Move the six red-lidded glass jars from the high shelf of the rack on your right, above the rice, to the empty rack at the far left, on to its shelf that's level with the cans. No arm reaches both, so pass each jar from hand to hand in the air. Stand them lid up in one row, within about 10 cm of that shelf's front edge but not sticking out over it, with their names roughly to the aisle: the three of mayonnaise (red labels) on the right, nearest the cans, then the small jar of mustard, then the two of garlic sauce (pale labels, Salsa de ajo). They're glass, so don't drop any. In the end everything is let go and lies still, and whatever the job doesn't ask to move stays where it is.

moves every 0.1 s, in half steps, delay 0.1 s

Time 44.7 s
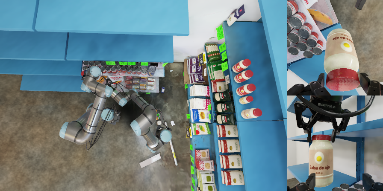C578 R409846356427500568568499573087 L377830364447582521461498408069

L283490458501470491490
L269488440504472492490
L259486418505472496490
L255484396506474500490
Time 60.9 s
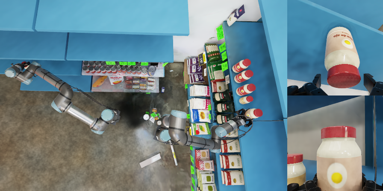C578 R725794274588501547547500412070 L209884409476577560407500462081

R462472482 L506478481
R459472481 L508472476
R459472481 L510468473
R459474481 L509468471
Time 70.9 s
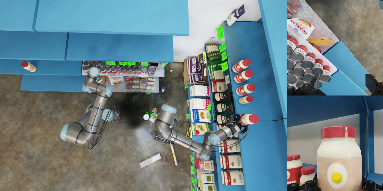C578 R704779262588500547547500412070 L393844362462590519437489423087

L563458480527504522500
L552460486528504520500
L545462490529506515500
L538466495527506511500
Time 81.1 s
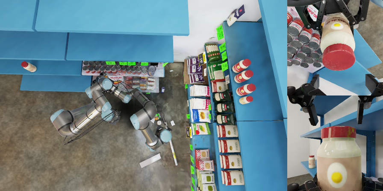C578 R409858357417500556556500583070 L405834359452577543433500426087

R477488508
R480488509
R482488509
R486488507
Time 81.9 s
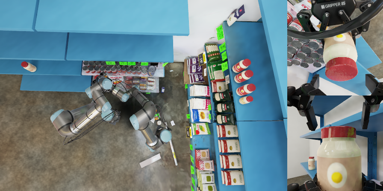C578 R405855359417500556556500583070 L405834359452577543433500426087

R492488503
R494488502
R494488502
R496488501
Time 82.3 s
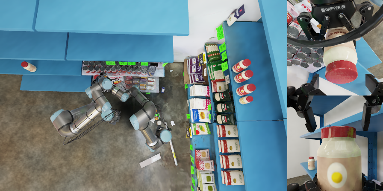C578 R405854359417501556556500583070 L405834359452577543433500426087

R496488501
R496488501
R496488501
R496488501
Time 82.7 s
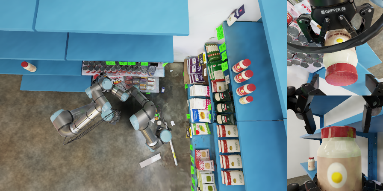C578 R404853360417501556556500583070 L405834359452577543433500426087

R496488501
R496488501
R496488501
R496488501
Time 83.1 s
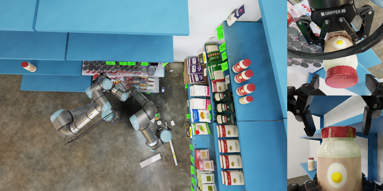C578 R404852360417501556556500583070 L405834359452577543433500426087

R496490501
R496492499
R497494499
R497494499 L500500500500500500460
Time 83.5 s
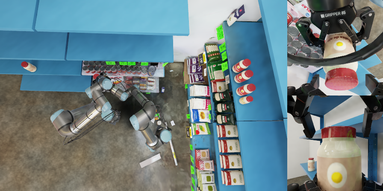C578 R404851360417501556556500583070 L405834359452577543433500426087

R499496498 L500500500500500500460
R499496498 L500500500500500500460
hold
L500500500500500500460
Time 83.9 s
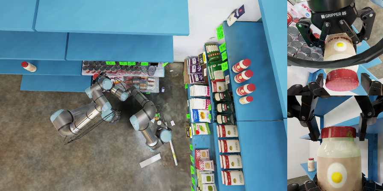C578 R403851360417501556556500583070 L405834359452577543433500426069

L500500500500498500460
L500500500500498500460
L500500500500498500460
hold
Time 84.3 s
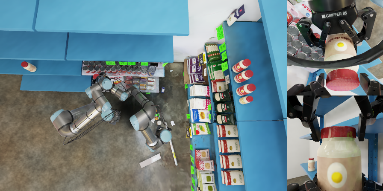C578 R403851360417501556556500583070 L405834359452577543433501425069

hold
hold
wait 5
R500500500500500500518
R500500500500500500518
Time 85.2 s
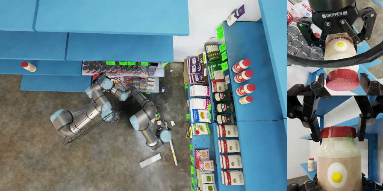C578 R403851360417501556556500583070 L405834359452577543434501425069

R500500500500500500518
R500500500500500500518
R500500500500500500518
R499508503
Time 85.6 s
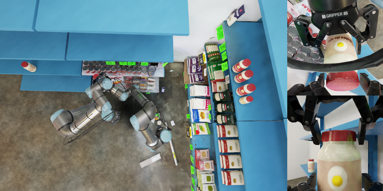C578 R404850360417499556556500583087 L405834359452577543434501425069

R499510503
R499508503
R499508503
R499506503
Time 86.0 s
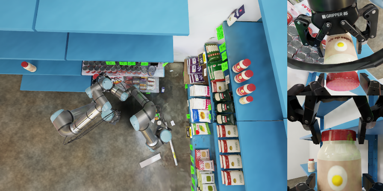C578 R403850360417500556556500583087 L405834359452577543434500425069

R498504501
hold
hold
R507492495 L493494505
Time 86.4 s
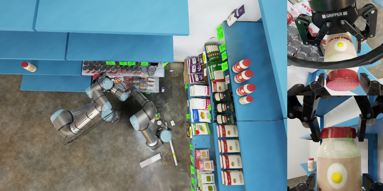C578 R403851360417501556556500583087 L405834359452577543434500425069

R516486490 L486488509
R522480486 L479482514
R527472482 L474476518
R531470479 L473474520
R531468479 L471472521
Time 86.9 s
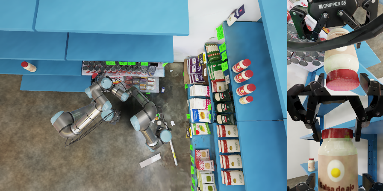C578 R406849359417501556556500583087 L402832361452577543434500425069

R526474482 L478478516
R519480487 L485484512
R512488492 L492490507
R506492494 L497494503
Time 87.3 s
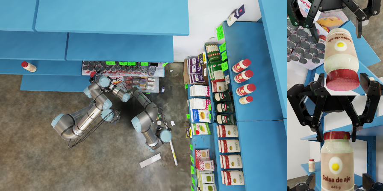C578 R408847357417501556556500583087 L400830363452577543434500425069

R503494497 L501496502
R501494497
R501496497
hold
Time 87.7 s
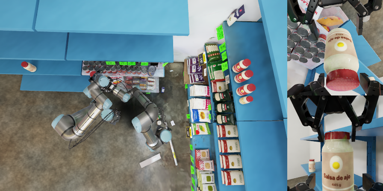C578 R409846356417500556556500583087 L399829363452577543434500425069

hold
hold
hold
hold
